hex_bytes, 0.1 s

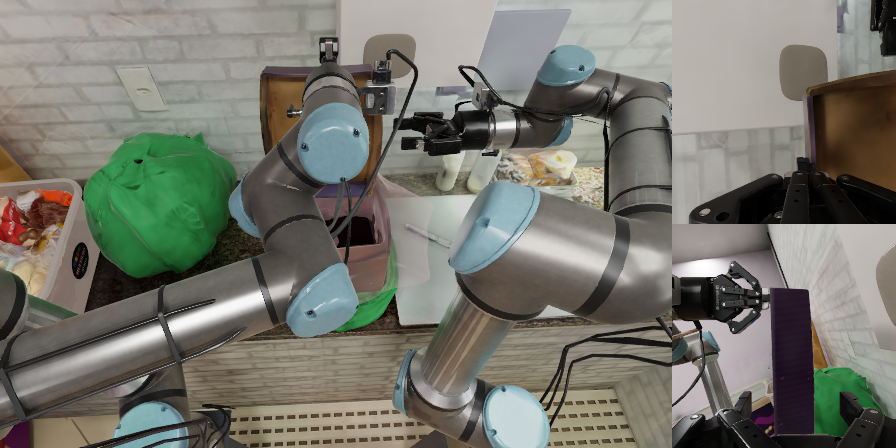R 114 535 575, -100 0 -5, -4 34 94, 87. L -15 406 591, -4 34 94, -1 94 -34, 1. Camera 981, 0 83 56, 100 0 0

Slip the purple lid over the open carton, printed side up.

8047FC82D800800800014800804802800800800FF2
